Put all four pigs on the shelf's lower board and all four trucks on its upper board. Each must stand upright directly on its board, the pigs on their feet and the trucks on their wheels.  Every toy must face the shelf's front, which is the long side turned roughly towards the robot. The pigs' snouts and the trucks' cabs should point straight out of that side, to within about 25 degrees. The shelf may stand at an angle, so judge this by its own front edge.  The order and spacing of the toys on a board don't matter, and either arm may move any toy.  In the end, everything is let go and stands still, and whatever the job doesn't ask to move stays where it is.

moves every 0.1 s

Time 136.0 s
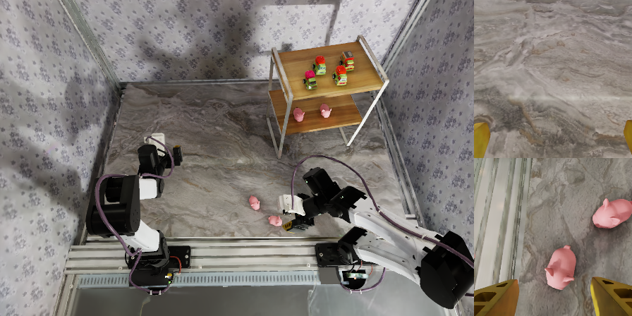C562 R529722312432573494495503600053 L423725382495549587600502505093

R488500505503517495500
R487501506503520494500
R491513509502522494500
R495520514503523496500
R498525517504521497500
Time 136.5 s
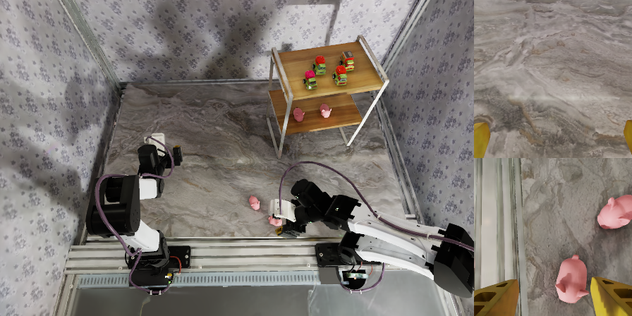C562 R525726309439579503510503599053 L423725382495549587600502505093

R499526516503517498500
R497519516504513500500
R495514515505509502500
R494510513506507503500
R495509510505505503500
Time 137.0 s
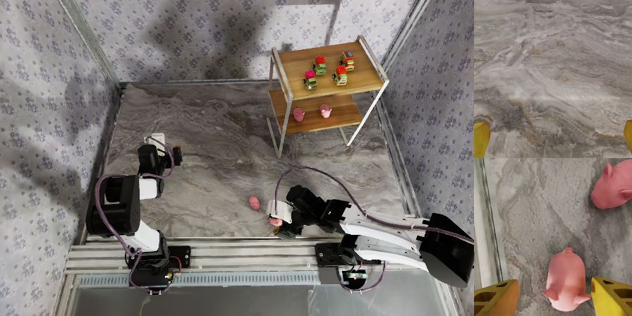C562 R525733311443581509520504598053 L423725382495549587600502505093

R495508509505505503500
R495508509505504503500
R495509509505504502500
R495508509505504502500
R496505508505503502500
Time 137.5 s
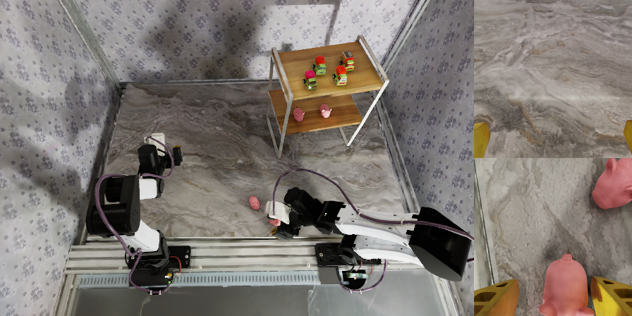C562 R524736312443581510521503598053 L423725382495549587600502505093

R498502507505503503500
R499501507504503502500
R500501506504503502500
R500501506504503502500
R500501505503503501500
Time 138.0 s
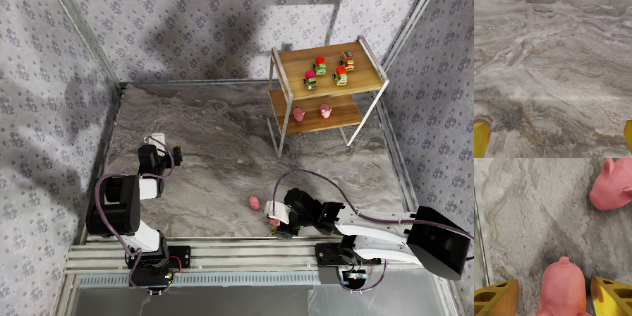C562 R524737312442581512522502597053 L423725382495549587600502505093

R499499504503502501500
R498498503
R499499502
hold
hold
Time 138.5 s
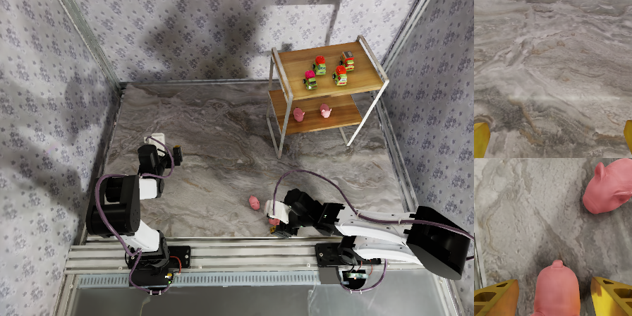C562 R523737313441580515524500597053 L423725382495549587600502505093

hold
R501500499499500500460
R500500499499500500460
R500500499499500500465
R501500500500500500480
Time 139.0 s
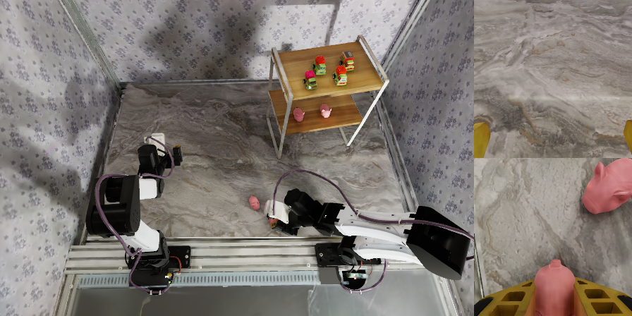C562 R523737313441580515524500597021 L423725382495549587600502505093

R501500500500500500480
R501500500500500500480
R501493500
R501486501
R505475505500502500490
R509466508499504500490
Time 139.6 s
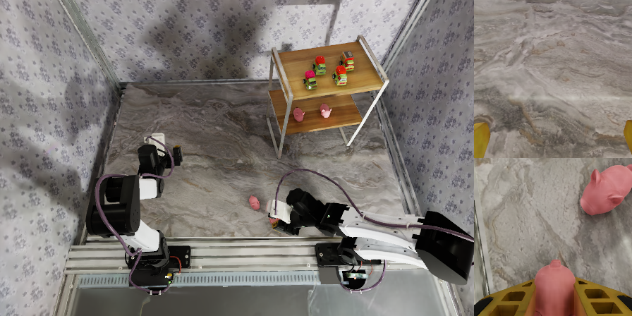C562 R524735313440579515524499597021 L423725382495549587600502505093

R519456521500510502490
R530453529500515504490
R536462528499515503490
R533471521498512502490
R527478515497508502490
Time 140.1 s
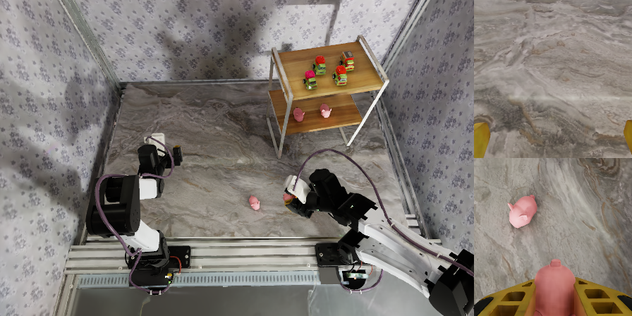C562 R536718328442573535549497587021 L423725382495549587600502505093

R525479516498508503490
R525475519500508504490
R522473520502508505490
R521472522503508506490
R521473522504508506490
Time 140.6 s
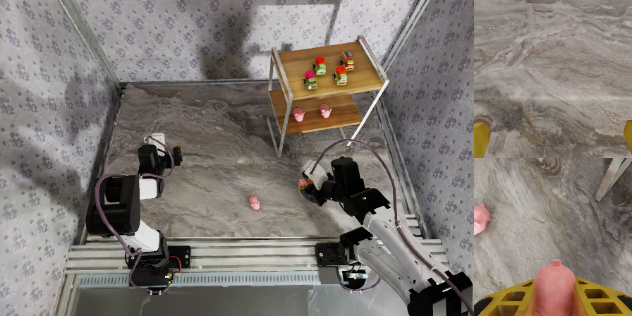C562 R548713338448571547566499575021 L423725382495549587600502505093

R521473523504508506490
R521472525504509506490
R521472526504509506490
R521472527505509506490
R521473529506510505490
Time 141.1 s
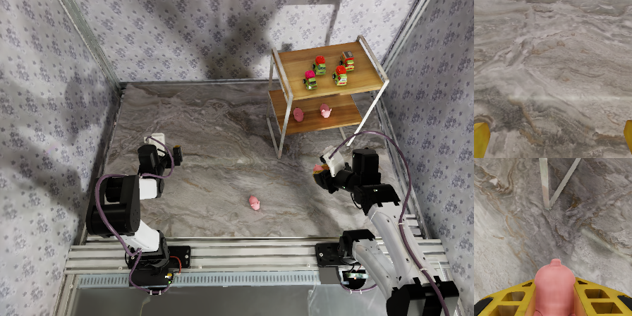C562 R560706347455567560580500560021 L423725382495549587600502505093

R522470533508510505490
R522467535509510505490
R524465538510512505490
R525464539511513505490
R525466538511513505490
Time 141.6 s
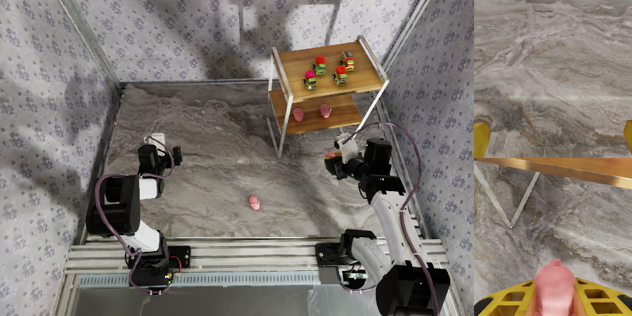C562 R570701358465563570590501544021 L423725382495549587600502505093

R527464539511514504490
R528465538511514503490
R527467536510513502490
R525470531510512501490
R521473527509510500490
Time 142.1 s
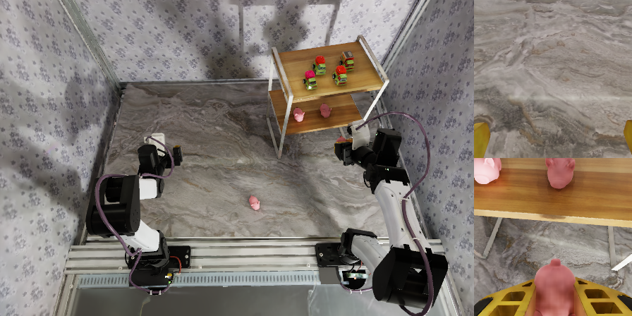C562 R578696367474557578595502530021 L423725382495549587600502505093

R519474524508509500490
R517475522508508499490
R516476521507507499490
R514478519507506499490
R514479518507506499490
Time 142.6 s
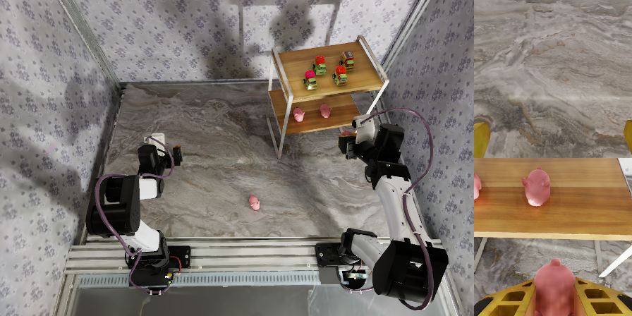C562 R582693371479555581597502523021 L423725382495549587600502505093

R514479517507506499490
R514479518507506499490
R512480516506505499490
R510480514506503499490
R509481512506502499490
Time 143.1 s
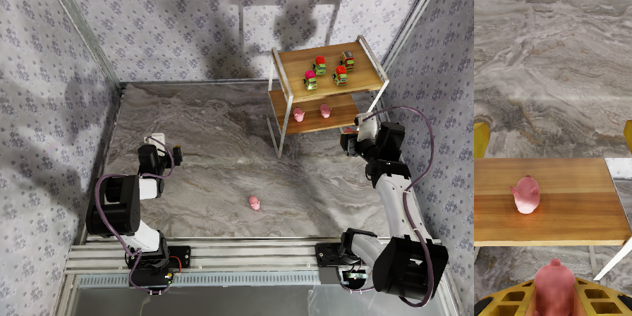C562 R583693373482554582598502520021 L423725382495549587600502505093

R508482512505502499490
R507482512505502499490
R507482512505502499490
R505485509505501499490
R504492505503501499490
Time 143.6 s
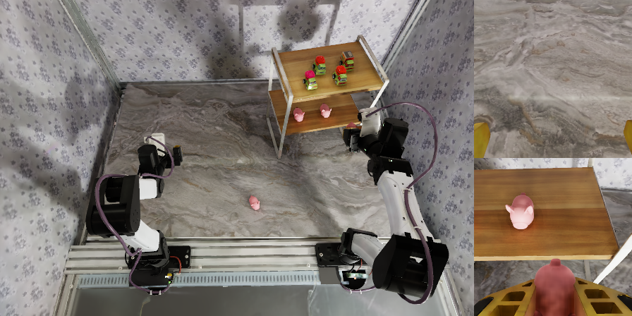C562 R585688376484550585598500519021 L423725382495549587600502505093

R502498502
hold
hold
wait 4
R497503509
R495506518
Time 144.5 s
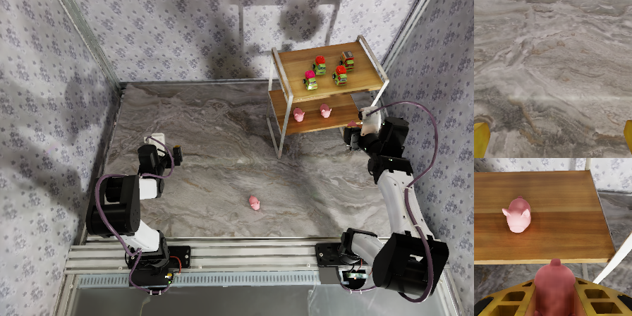C562 R586689377485550585598500517021 L423725382495549587600502505093

R490510528
R486510531
R485506527
R492501524
R497499521503500500490
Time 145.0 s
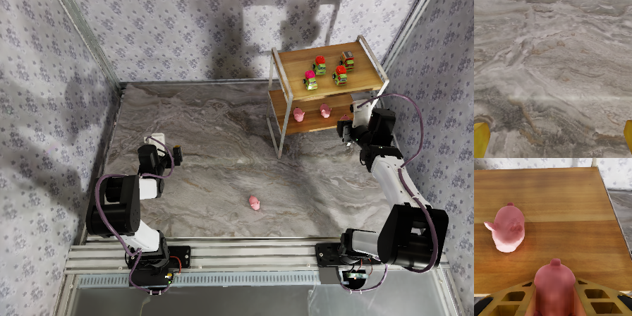C562 R584693387485552584599500517021 L423725382495549587600502505093

R498499519
R497501516
R496501510
R496502509
R495503508
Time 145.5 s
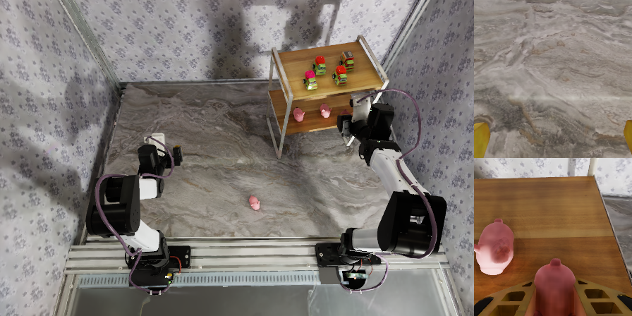C562 R585694393486550585599499517021 L423725382495549587600502505093

R495504509
R495506508
R494505508
R494503505
R494501503
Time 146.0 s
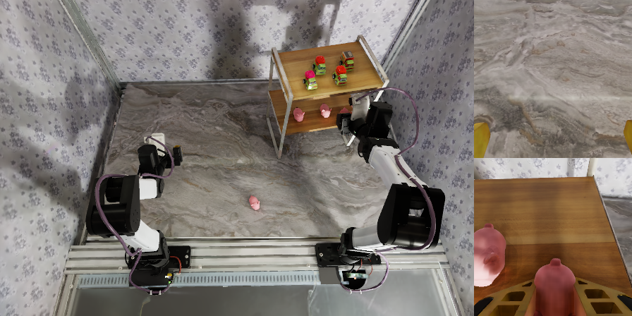C562 R585695395486550585599499516021 L423725382495549587600502505093

R493501501
R493501501
R493501501
R493502501
R494502501
R496502500
R498502500
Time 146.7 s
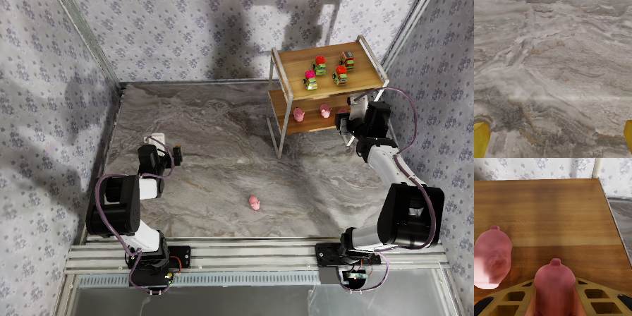C562 R584695396485550585598500517021 L423725382495549587600502505093

hold
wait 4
R500501500500500500525
R500501500500500500525
R500500500500500500521
hold
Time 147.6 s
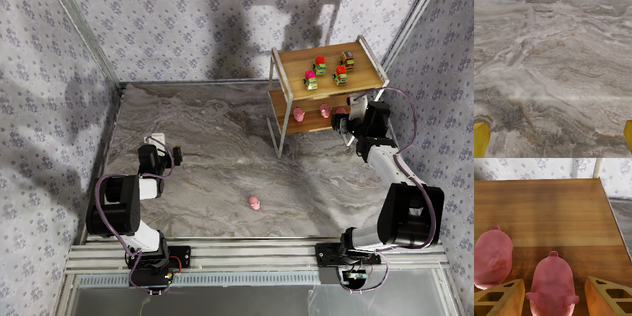C562 R583695396485550585598500518044 L423725382495549587600502505093

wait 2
R502500491
R503499483
R504497470
R505497457
R496500450498499500500
R488509449495497500500
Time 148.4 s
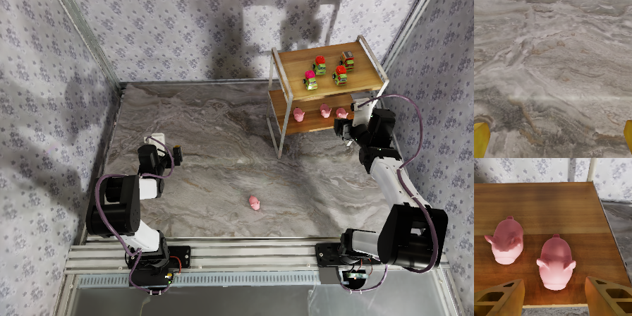C562 R584691387486546588599498516045 L423725382495549587600502505093

R481518451492496500500
R475526454490495500500
R469529456490495500500
R468530457490496500500
R470530458489498499500
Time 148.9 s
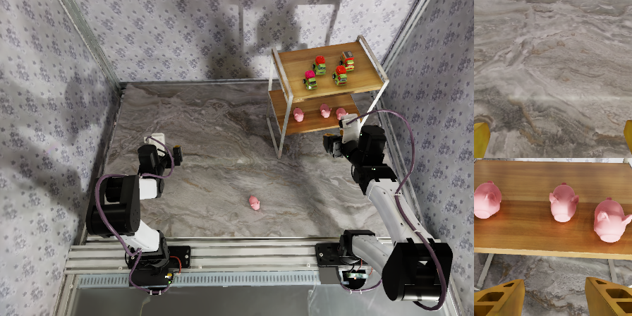C562 R571694373479549585597499525045 L423725382495549587600502505093

R472529460490499499500
R474530461490500498500
R476532462489501498500
R477532463489501497500
R483530467490502497500
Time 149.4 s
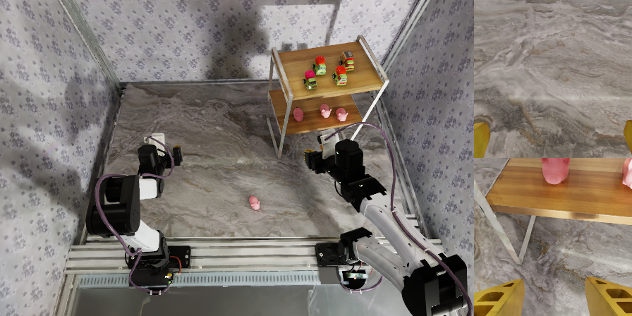C562 R555699361472553580594500533045 L423725382495549587600502505093

R484530468491503497500
R484530468491503496500
R488527471492503496500
R489527472492504496500
R489528472492504495500
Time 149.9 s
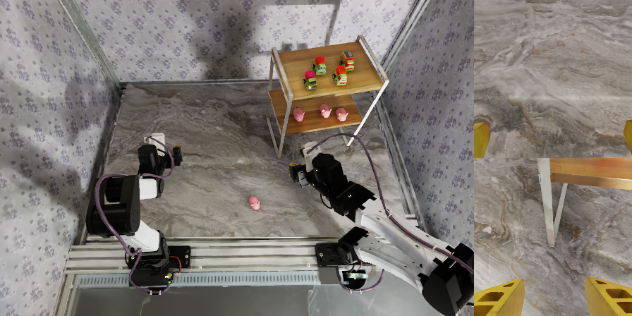C562 R542703352468557576593501538045 L423725382495549587600502505093

R490529474492503495500
R490532474492503494500
R490533474492504493500
R489532473493503493500
R488530474493503492500
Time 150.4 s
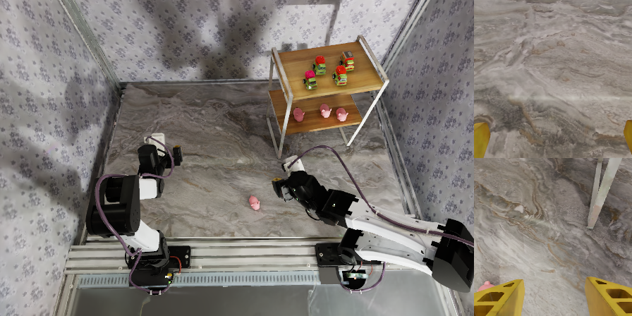C562 R530709342465562570590503543045 L423725382495549587600502505093

R488527476494504493500
R485524476495503493500
R482518477496503494500
R482512481498503496500
R485510484498504496500
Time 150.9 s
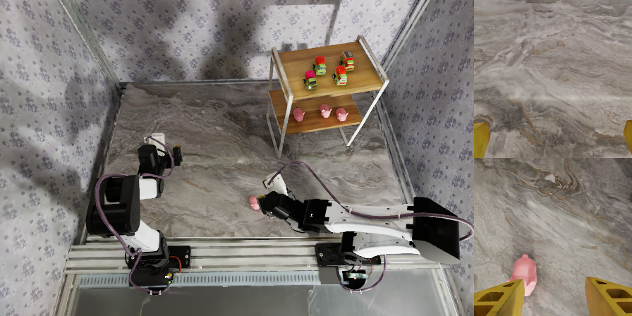C562 R517718330465569564588501547045 L423725382495549587600502505093

R492509488499504496500
R495507491499504496500
R499506494500503496500
R501506495500503495500
R503506496500503494500
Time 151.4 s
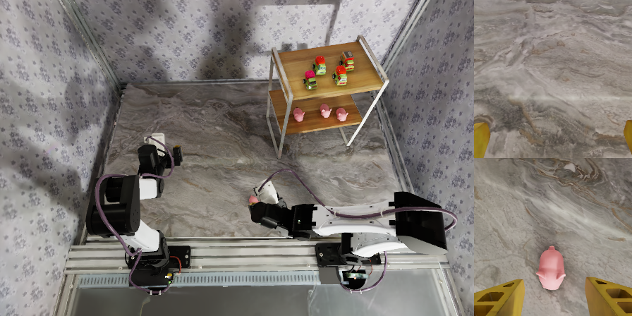C562 R511720326465570562588503547045 L423725382495549587600502505093

R503505497500502495500
R505505498501502494500
R506506498501502494500
R505506497501501494500
R506504499501502494500
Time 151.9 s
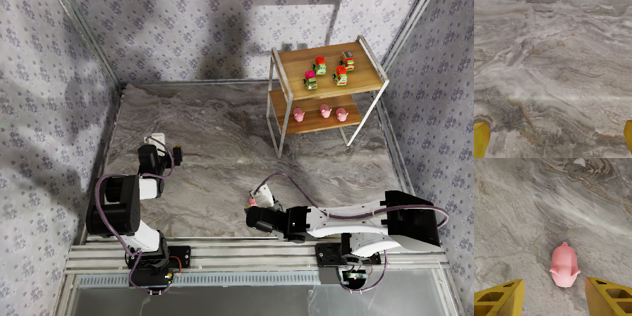C562 R508722324464571561588504547045 L423725382495549587600502505093

R508503501501502494500
R510502502501502494500
R512503502501502494500
R513503502501502494500
R513503502502502493500
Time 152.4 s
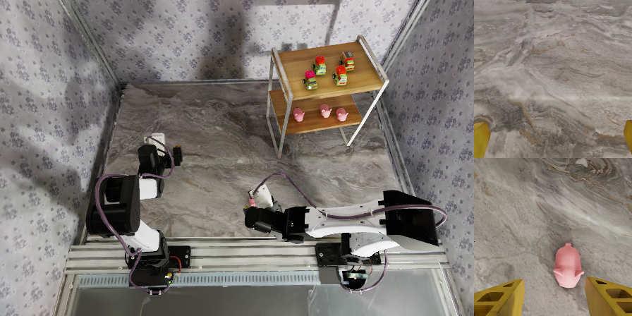C562 R507722324465571561588503547045 L423725382495549587600502505093

R512503502501501494500
R509502501501501495500
R506501501501501497500
R503500501
hold
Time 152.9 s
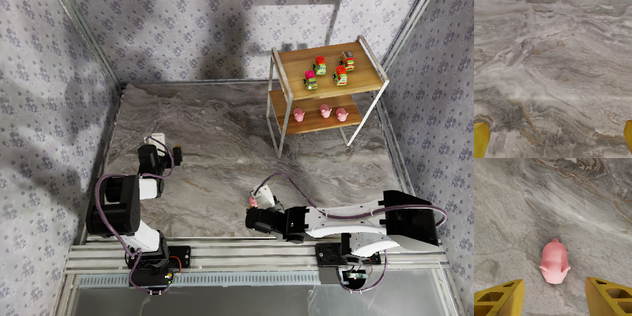C562 R510722324469572563589498546045 L423725382495549587600502505093

hold
hold
hold
R494503511499501500511
R489505523499502500511
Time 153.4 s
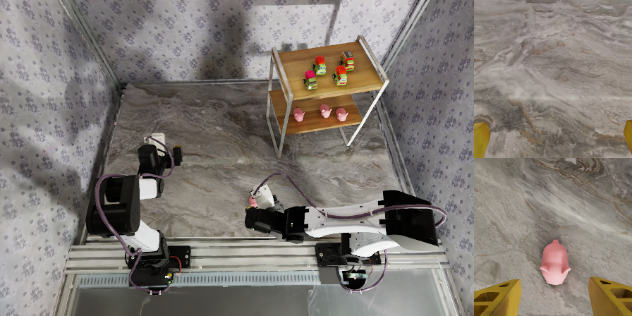C562 R509722325470572563589498545052 L423725382495549587600502505093

R489516522499502500506
R491524515
R491526504499498503500
R493525501499498503500
R498524499499498502500
